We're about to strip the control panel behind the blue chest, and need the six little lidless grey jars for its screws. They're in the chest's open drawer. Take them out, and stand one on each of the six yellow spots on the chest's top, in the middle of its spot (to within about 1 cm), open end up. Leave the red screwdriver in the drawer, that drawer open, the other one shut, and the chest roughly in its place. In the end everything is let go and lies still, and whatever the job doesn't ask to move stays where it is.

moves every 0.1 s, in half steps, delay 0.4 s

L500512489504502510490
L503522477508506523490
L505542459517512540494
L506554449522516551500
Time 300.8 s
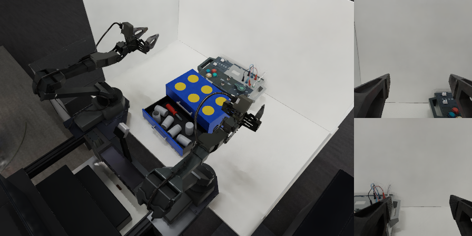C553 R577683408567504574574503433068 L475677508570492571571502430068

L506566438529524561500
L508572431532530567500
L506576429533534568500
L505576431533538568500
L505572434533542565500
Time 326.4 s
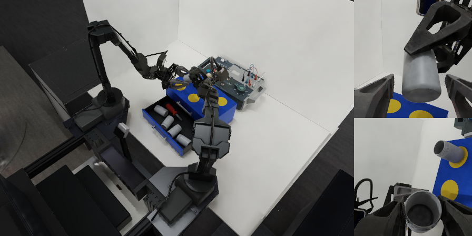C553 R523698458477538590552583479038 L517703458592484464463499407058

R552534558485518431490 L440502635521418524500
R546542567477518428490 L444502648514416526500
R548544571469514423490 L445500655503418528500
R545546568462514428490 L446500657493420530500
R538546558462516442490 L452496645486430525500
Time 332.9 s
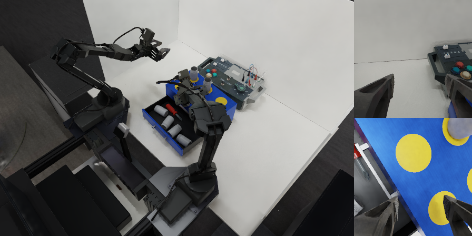C553 R523728443522590539592468523052 L488705518573526564564507424058

R465572428446460528500 L501490510
R482566453462478521500 L501490510
R493558476477492514500 L501490510
R497536491490498507500 L501490510
R500518494494500503500 L503490511
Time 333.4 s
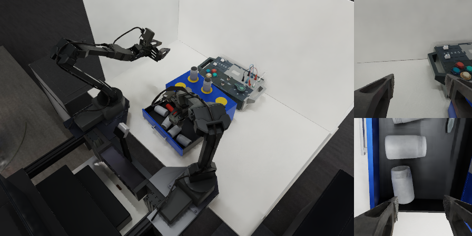C553 R511741423499600504568498573052 L488705518572526564565506424058

R500506494 L500488511
R500504494 L501488510
R501502496 L503488511
R501502496 L501492510
R500502494 L501490510
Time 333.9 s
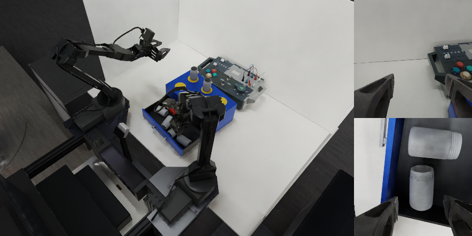C553 R510750419493599490562512578052 L488705518573526564564507424058

R501502496 L501490510
R501502496 L501492510
R500502497 L501490510
R500502497 L501490510
R500502497 L503488511
R500502497 L503488511
L501490510
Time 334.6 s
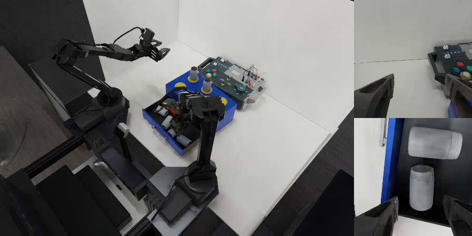C553 R510750419493599490562512578052 L488705518573526564565506424058

R503502497 L501490510
R501500499 L501490510
R500502497 L501490510
L501490510
L501490510
L501488510
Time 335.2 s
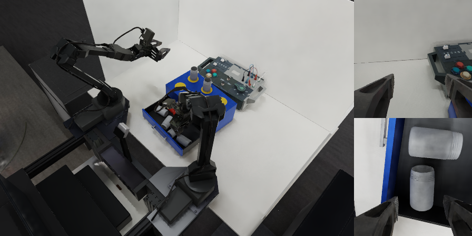C553 R510750419492599490562513577052 L488705518573526564564506424058

L501492510
L501488510
L501490510
L501490510
L501490510
R503526489 L501490510
R504550482 L501490510
R504568482 L501488510
R503572489 L503488511
R501564493 L501490510
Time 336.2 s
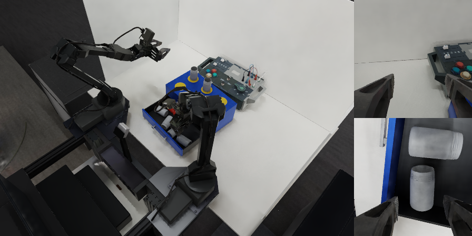C553 R510750419492599490562513577052 L488705518573526564564507424058

R501554496 L501490510
R501538496 L501490510
R501526496 L501490510
R503514494500500500460 L501488510
R501508493500500500460 L501488510
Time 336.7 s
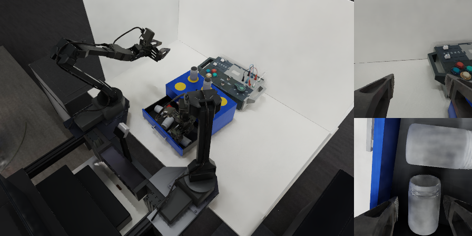C553 R510764417492599490562513578052 L488705518573526564565506424058

R501504493500500500462 L501490510
R501502493500500500463 L501488510
R501502496500500500463 L501490510
R501502496 L503490511
R501478499 L501488510
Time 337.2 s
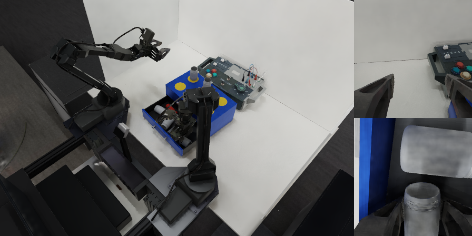C553 R510768417492599490562513578038 L488705518573526564565506424058

R501456504 L501488510
R501422507523502500490 L501490510
R503396514548504500490 L501490510
R510382518571508503490 L501490510
R511380517581510505490 L501488510
R521386524585516509490 L501488510
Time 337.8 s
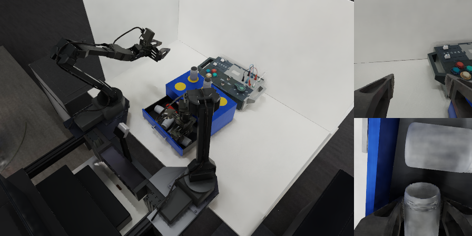C553 R510764417492599491562513578038 L488705518573526564564506424058

R527394527585520512490 L501490510
R544404539583528513490 L501490510
R559410549580534516490 L503490511
R580426564573540520490 L501490510
R598436577569544525490 L501490510
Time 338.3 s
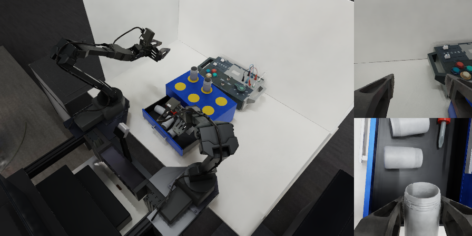C553 R513739422489589544569474568038 L488705518573526564564507424058

R610458586561540533490 L501490510
R614476590553534537490 L501490510
R614488593551522543490 L501490510
R612486597555514547490 L501490510
R597494584556504549490 L501488510
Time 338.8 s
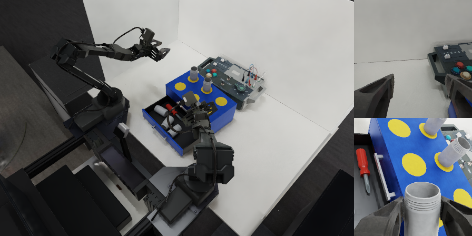C553 R529721435500548588588458523038 L488705518573526564565506424058

R581500571553496549490 L501490510
R546514544538492533490 L501490510
R521526521521494519490 L501490510
R501518510508496509490 L501488510
R496504504504496504490 L501490510
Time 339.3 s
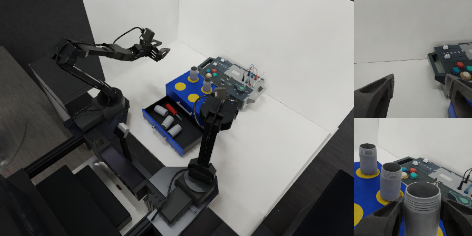C553 R554720454504513599599488498038 L488705518573526564565506424058

R496494504 L501490510
R496494501 L503488511
R499494501 L501490510
R499494501 L501490510
R499494501 L501490510
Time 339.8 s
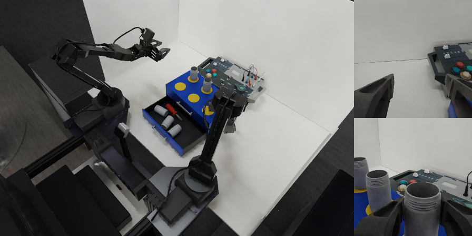C553 R558724459500502600600499500038 L488705518573526564564507424058

R500494500 L501488510
R497496500 L501490510
R500494500 L501488510
R497494500 L501490510
R499494501 L501490510
R499494501 L501492510
R499494501 L501490510
R499494501 L501488510
R499494501 L501490510
R499494501 L501490510
R497496500 L501490510
L501490510
L501488510
L501492510
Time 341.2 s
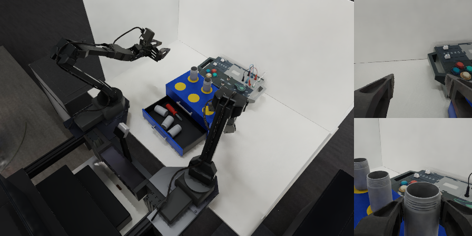C553 R558724459500501600600499500038 L488705518573526564565506424058

L501490510
L501490510
L501490510
L501490510
R504504499 L501490510
R508512500 L500494508
R508518500 L500496506
R504522501 L501496504
R501520501 L501496504
R503518500 L501496504
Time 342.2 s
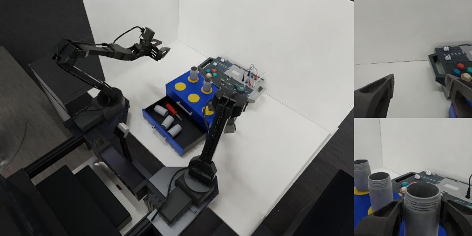C553 R558724459499500600600500501038 L488704519572526564565506424058

R501514501 L501498504
R504514501 L503496503
R504508501501502499530 L500496503
R503504500501502499530 L500496503
R503504500499502499525 L500496503
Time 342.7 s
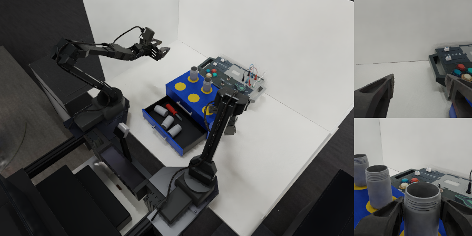C553 R558727459499500600600501501038 L488704519572525564565506424058

R501504501499500499506 L501494504
R503504500 L501496504
L501496504
L500496503
R502488487 L503504489507506510496
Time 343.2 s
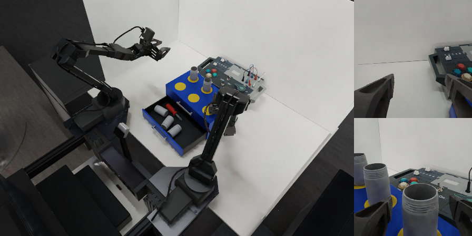C553 R559728459500500600600501500066 L489704519572526564565507424058

R502472473500502497500 L507510473510512518500
R509452446493514493500 L513522448517522534500
R512442427485524490500 L516534425519530545500
R526438407476536487500 L516548408522540554500
R535442393473544487500 L516554400524546558500
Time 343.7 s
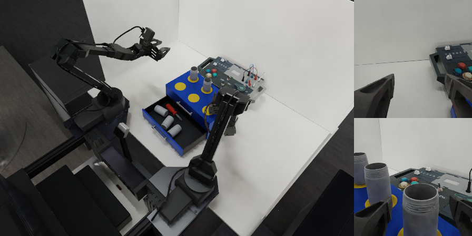C553 R559727458499500600600500501067 L489704519572526564564510424057

R545446383476550493500 L515556401524552558500
R548452380477554497500 L514556403524554558500
R546462390483550503500 L513552405524558555500
R540468404489544508500 L513548408525560554500
R533482425493534510500 L516540411521562550500
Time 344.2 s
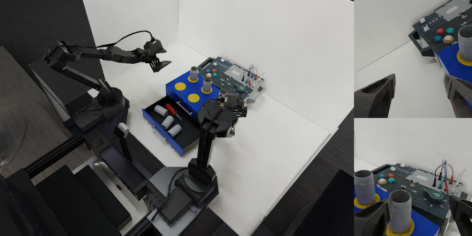C553 R564713440522511597597491479067 L492711502576543549530544415055

R524488445497524508500 L516540414519562548500
R514500469497514506500 L516538414515562547500
R507508487496506504500 L516538417515564547500
R501510496 L516538417514566545500
R501510499 L515536418512568544500
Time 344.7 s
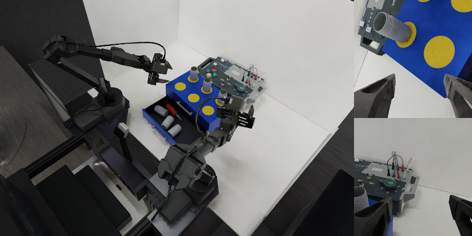C553 R573702420552518584586489449067 L495722482570567526469561428055

R501512499 L515534418511568543500
R501512501 L513536419510568544500
R503512500 L513534419507570541500
R501510501 L512536421504572541500
R501510501 L512534421501572538500
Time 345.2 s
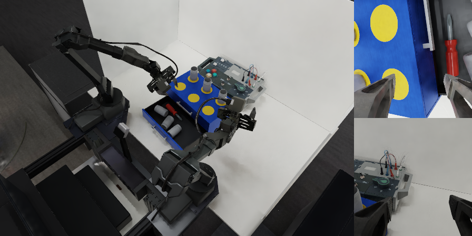C553 R574701417555519581584489446067 L498731465550587505419548466055

R501510501 L511536419498572538500
R501512501 L509536421495574538500
R501510501 L509536421493574538500
R501512501 L508532431488566534500
R501510501 L505530442487558530500
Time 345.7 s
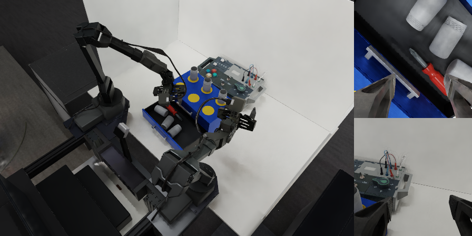C553 R574701417555519581584489446067 L500739448518598490404520520055

R500510500 L502532462489538520500
R500510500 L500532477493520513500
R501510501 L499518487497508506500
R501512501 L499504493
R501512501 L499496493
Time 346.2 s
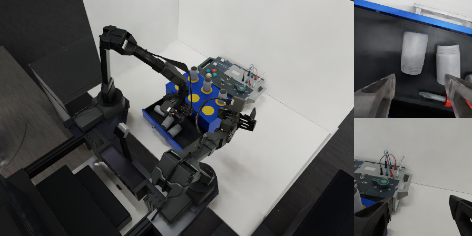C553 R574701417555519581584490446067 L502747435486598483424500565055

R501512501 L499494493
R503512500 L500494494
R501512501 L499494493
R501510501 L500494494
R501512501 L499494493
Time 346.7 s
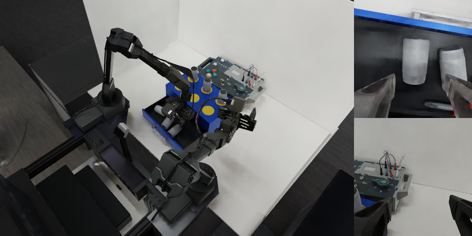C553 R574701417555519581583490446067 L502751433481597483427498569055

R501510501 L499494493
R501510501 L497494494
R501510501 L499492496
R501510501 L499494496
R501510501 L497494494
R501512501 L497494494
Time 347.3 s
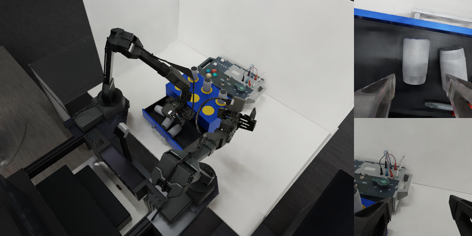C553 R574701417555519581583490446067 L502751433481597483428498569055

R501512501 L499494493
R501508501 L497492494
R500510500 L497494494
R501510501 L499492493
R501508501 L497494494
R501508501 L499494496
R501506501 L497494494
R500508500 L497494494
R500508500 L499492496
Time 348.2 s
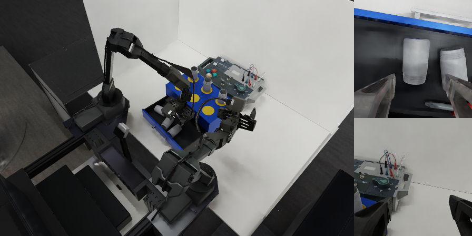C553 R574702417555520581583490446067 L502751433481597483428498569055

R501506501 L497494494
R501508501 L497492494
R501506501 L497494494
R501506501 L493516490
R501508499 L487536484
R501508501 L485558487
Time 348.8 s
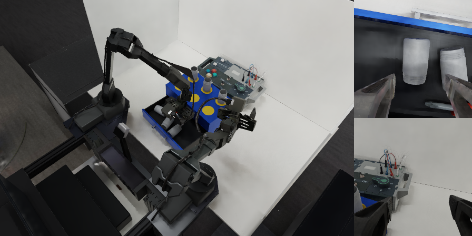C553 R574702417555520581584490446067 L502751433481597483428498569055

R501506501 L485568490
R501506501 L486560494
R501506501 L486552497
R501506501 L486534497
R501508501 L486524497
R500508500 L486510497497502503460
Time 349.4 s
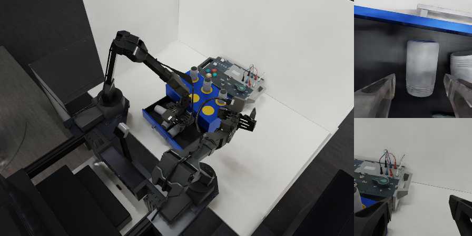C553 R574702417555520581583490446067 L503761432483597483428500569055

R500508500 L484504496497502503460
R500508500 L486500497499500504460
R500510500 L483500500500500503462
R501508501 L486500500500500503462
R500508500 L484498498500500503462
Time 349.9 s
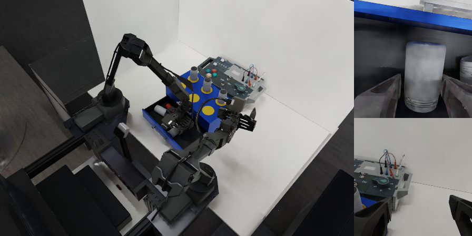C553 R574702417555520581583490446067 L503768431483597482428500570040

R501506501 L490480501
R501506501 L494460506
R501506501 L501424513516504496490
R501508501 L514394520533506488490
R501506501 L531374534551500475490
R500508500 L538366544564498468490
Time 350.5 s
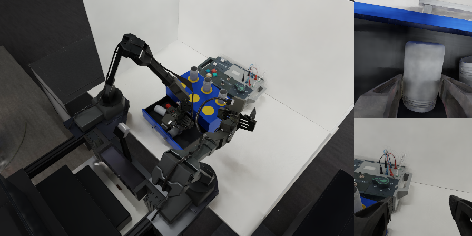C553 R574702417555520581583490446067 L502767432481597482428499570038

R500508500 L548366560568490461490
R501506501 L552370567567484457490
R501506501 L555374570564480451490
R500508500 L553380568563478447490
R501506501 L550390563563478447490
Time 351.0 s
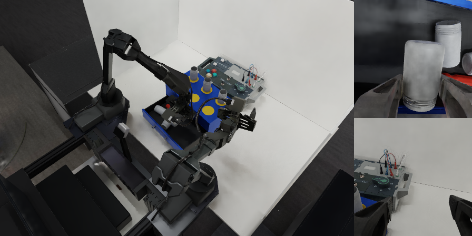C553 R574702417555520581584490446067 L507747440493599515425485564038

R500508500 L549400561561478445490
R501506501 L543422555564482448490
R501508501 L539444554567486451490
R501506501 L531478540565496461490
R500508500 L521512527565504472490
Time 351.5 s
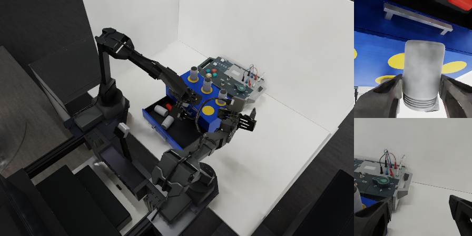C553 R574702417555520581584489446067 L518724455518577561409489541038

R500508500 L508530514545506486490
R500508500 L501536504527506496490
R501506501 L497520500513504499490
R500508500 L494506500508502500490
R500508500 L494494500
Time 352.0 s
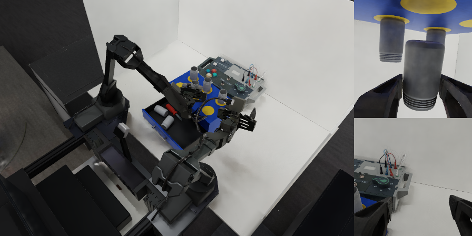C553 R574702417555520581583490446067 L526720464531534589405503532038

R501506501 L494492500
R501504501 L494492500
R499508501 L493492499
R501506501 L493492499
R500508500 L494492500
